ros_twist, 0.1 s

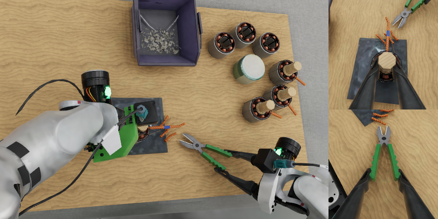R 193 -145 45, 45 62 -64, 80 -59 -1, 36. L 259 18 72, 5 -79 -61, -100 -6 0, 17. Camera 161 202 712, 18 -33 -93, -10 -94 32

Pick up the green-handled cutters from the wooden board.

right_twist: {linear: {x: 0.013, y: 0.019, z: 0.047}, angular: {x: -0.42, y: 0.22, z: 0.48}}
right_gripper: {position: 0.033}
left_twist: {linear: {x: 0.000, y: 0.000, z: 0.000}, angular: {x: 0.00, y: 0.00, z: 0.00}}
left_gripper: {position: 0.004}
